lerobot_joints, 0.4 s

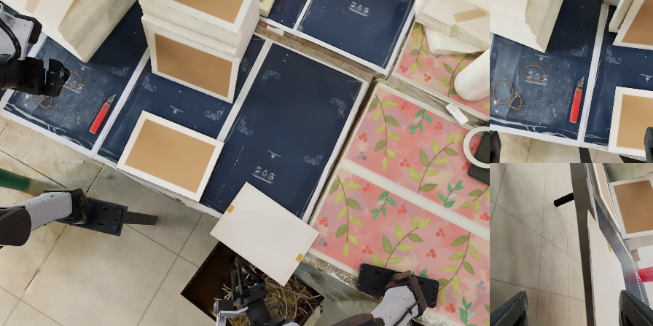R joints 122 130 57 10 73 -4, -58 -14 3, 75 61 -26, 44 -17 88, 61. L joints 14 76 98 -85 6 12, 269 462 312, 46 0 -89, -1 -100 0, 98. Camera 50 -6 1062, 16 4 -99, 22 -97 0
{"right_j1.pos": 121.7, "right_j2.pos": 129.7, "right_j3.pos": 56.6, "right_j4.pos": 9.9, "right_j5.pos": 73.4, "right_j6.pos": -3.9, "right_grip.pos": 63, "left_j1.pos": 13.6, "left_j2.pos": 76.4, "left_j3.pos": 97.9, "left_j4.pos": -84.9, "left_j5.pos": 6.1, "left_j6.pos": 12.5, "left_grip.pos": 100}

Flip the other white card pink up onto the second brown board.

{"right_j1.pos": 118.1, "right_j2.pos": 126.8, "right_j3.pos": 47.5, "right_j4.pos": 23.5, "right_j5.pos": 74.1, "right_j6.pos": -15.5, "right_grip.pos": 54, "left_j1.pos": 13.6, "left_j2.pos": 76.4, "left_j3.pos": 97.9, "left_j4.pos": -84.9, "left_j5.pos": 6.1, "left_j6.pos": 12.5, "left_grip.pos": 100}
